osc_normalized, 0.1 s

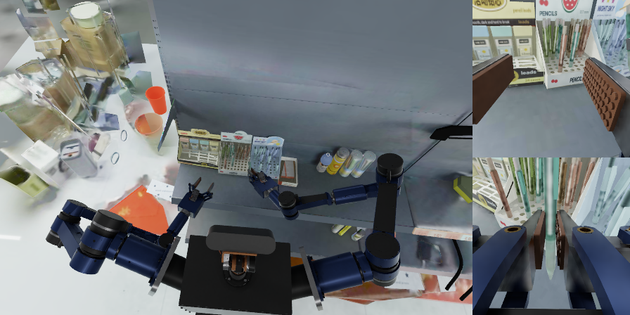R 473 -36 116, 76 48 -43, 51 -86 -6, 8. L 386 169 136, 92 -33 -21, -34 -94 0, 58. Camera -187 9 1272, 54 2 -84, 8 -100 2

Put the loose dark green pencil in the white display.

[0.039, 0.045, 0.019, 0.063, -0.125, 0.027, 0.91, 0.000, 0.000, 0.000, 0.000, 0.000, 0.000, -0.58]
